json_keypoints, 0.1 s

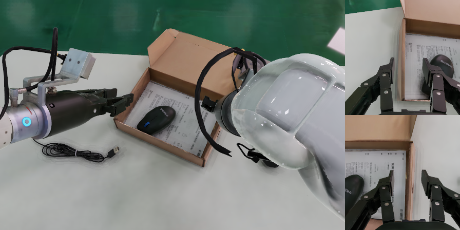R 566 -102 83, 49 -2 -87, -35 -92 -17, 43. L 605 138 92, 63 -41 -66, -40 -90 18, 44. Camera 245 -3 647, 49 3 -87, 3 -100 -2
{"right": {"points": [507.0, -99.9, 187.3, 576.8, -73.2, 88.2, 554.8, -131.6, 77.2]}, "left": {"points": [529.8, 187.6, 170.9, 592.5, 109.5, 97.5, 618.0, 166.6, 86.1]}}

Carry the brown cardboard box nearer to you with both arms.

{"right": {"points": [508.3, -100.6, 193.6, 578.7, -73.8, 94.8, 556.3, -132.9, 83.7]}, "left": {"points": [530.4, 189.1, 175.7, 593.1, 110.9, 102.2, 619.1, 168.6, 91.1]}}
